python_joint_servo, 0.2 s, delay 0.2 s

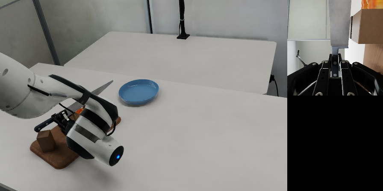R joints -8 9 -8 -143 86 88 -62, 459 154 127, 18 98 0, -1 0 -100, 16. Camera -18 -619 738, 67 49 -56, 51 -85 -12
arm.servo_j([-0.138, 0.160, -0.132, -2.491, 1.503, 1.531, -1.075])
arm.gripper.move(0.016)

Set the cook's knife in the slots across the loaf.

arm.servo_j([-0.138, 0.174, -0.132, -2.489, 1.505, 1.529, -1.086])
arm.gripper.move(0.000)
